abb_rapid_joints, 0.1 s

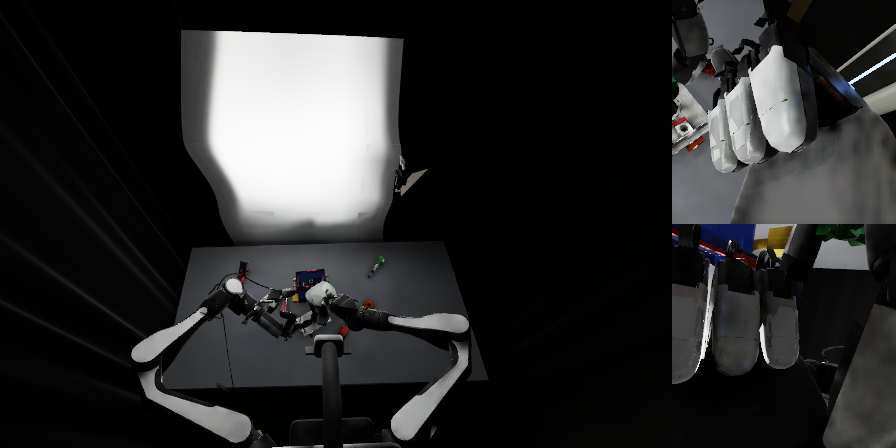R joints -25 -73 51 100 25 -152, 383 29 114, -26 46 -85, -89 -45 3, 29, tips 31 102 75, 33 47 80, 25 75 10, 40 75 -2, 55 74 -17. L joints 24 -56 72 108 -87 99, 365 74 219, 54 -57 -62, -83 -47 -30, 90, tips 27 -134 72, 30 -16 78, 16 -73 11, 30 -72 -4, 44 -72 -18. Camera -43 -9 1192, 62 -3 -79, -2 -100 3
T_ROB_R: MoveAbsJ [-24.7,-73.0,50.7,99.9,24.8,-152.3], vmax, fine, tool0;
T_ROB_R: g_MoveTo 28.6;
T_ROB_R: Set_thumb [30.9,101.5,74.6];
T_ROB_R: Set_index [32.9,46.6,80.4];
T_ROB_R: Set_middle [24.9,74.9,9.9];
T_ROB_R: Set_ring [40.0,74.7,-1.7];
T_ROB_R: Set_little [55.1,74.2,-17.3];
T_ROB_L: MoveAbsJ [24.5,-56.3,72.2,107.8,-86.7,98.5], vmax, fine, tool0;
T_ROB_L: g_MoveTo 90.4;
T_ROB_L: Set_thumb [27.1,-133.7,72.2];
T_ROB_L: Set_index [30.5,-16.0,77.8];
T_ROB_L: Set_middle [16.2,-72.8,10.9];
T_ROB_L: Set_ring [30.4,-72.4,-3.6];
T_ROB_L: Set_little [43.8,-71.8,-17.8];

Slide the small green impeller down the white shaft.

T_ROB_R: MoveAbsJ [-24.5,-74.1,52.8,99.1,21.3,-152.4], vmax, fine, tool0;
T_ROB_R: g_MoveTo 0.0;
T_ROB_L: g_MoveTo 94.7;
T_ROB_L: Set_thumb [27.2,-133.4,72.3];
T_ROB_L: Set_index [30.5,-16.1,77.8];
